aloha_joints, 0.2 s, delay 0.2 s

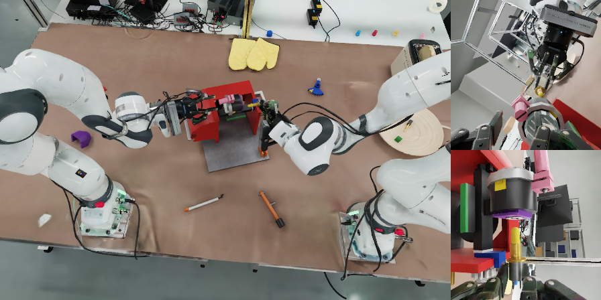R joints -40 29 101 -154 -139 113 50, 350 -73 248, 85 47 -26, 25 9 96, 18. L joints -26 -13 -12 -166 -144 110 -141, 315 115 281, 33 -95 1, -54 -19 -82, 40. Camera -283 28 1110, 44 3 -90, 9 -100 1
[-0.459, -0.219, -0.217, -2.892, -2.509, 1.918, -2.457, 0.47, -0.701, 0.499, 1.768, -2.694, -2.430, 1.966, 0.870, 0.21]

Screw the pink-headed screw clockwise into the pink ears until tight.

[-0.463, -0.172, -0.244, -2.843, -2.539, 1.932, -2.444, 0.47, -0.701, 0.499, 1.768, -2.694, -2.430, 1.966, 0.870, 0.00]
